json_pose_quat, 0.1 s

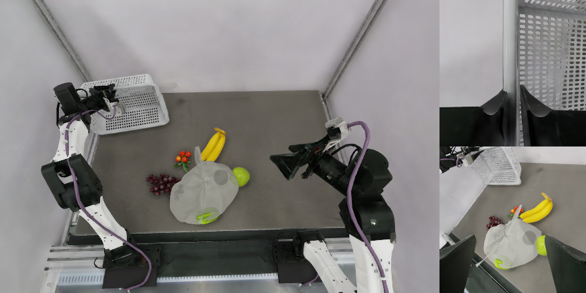R 204 -187 409, 77 63 -14, 53 -74 -43, 87. L 578 386 267, 77 -61 -21, -33 -8 -94, 13. Camera -90 -1 969, 49 -2 -87, -3 -100 1
{"right": {"position": [0.204, -0.187, 0.409], "rotation": [0.352, -0.750, -0.090, -0.553], "gripper": 0.087}, "left": {"position": [0.578, 0.386, 0.267], "rotation": [0.195, -0.430, 0.650, -0.596], "gripper": 0.013}}

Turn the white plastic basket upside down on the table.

{"right": {"position": [0.204, -0.187, 0.410]}, "left": {"position": [0.583, 0.364, 0.297], "rotation": [0.254, -0.278, 0.661, -0.649], "gripper": 0.000}}
